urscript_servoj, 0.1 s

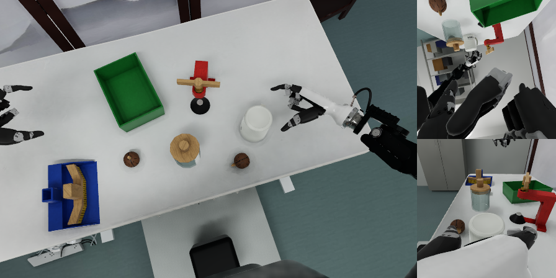R joints 20 -50 38 70 -59 9 33, 406 -260 122, -1 97 -26, 100 1 1, 95, tips -18 113 191, -9 206 181, -25 143 149, -46 147 143, -68 151 138. L joints -64 59 -8 -65 52 -9 -25, 502 287 245, 4 -93 -37, 98 -4 21, 88, tips 41 94 187, 37 208 185, 49 130 148, 69 135 140, 89 138 129. Camera 191 -17 810, 26 -7 -96, -26 -96 0
servoj([0.3550, -0.8737, 0.6592, 1.2166, -1.0377, 0.1543, 0.5744]) # right
rq_move(0) # right
set_thumb([-0.018, 0.113, 0.191]) # right
set_index([-0.009, 0.206, 0.181]) # right
set_middle([-0.025, 0.143, 0.149]) # right
set_ring([-0.046, 0.147, 0.143]) # right
set_little([-0.068, 0.151, 0.138]) # right
servoj([-1.1230, 1.0324, -0.1419, -1.1311, 0.9007, -0.1605, -0.4449]) # left
rq_move(23) # left
set_thumb([0.041, 0.094, 0.187]) # left
set_index([0.037, 0.208, 0.185]) # left
set_middle([0.049, 0.130, 0.148]) # left
set_ring([0.069, 0.135, 0.140]) # left
set_little([0.089, 0.138, 0.129]) # left

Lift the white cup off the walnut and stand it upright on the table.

servoj([0.3221, -0.8190, 0.6836, 1.1958, -1.0376, 0.1484, 0.5772]) # right
servoj([-1.1528, 1.0580, -0.1200, -1.4077, 0.9787, -0.0572, -0.2414]) # left
rq_move(55) # left
set_thumb([0.042, 0.097, 0.188]) # left
set_index([0.038, 0.206, 0.186]) # left
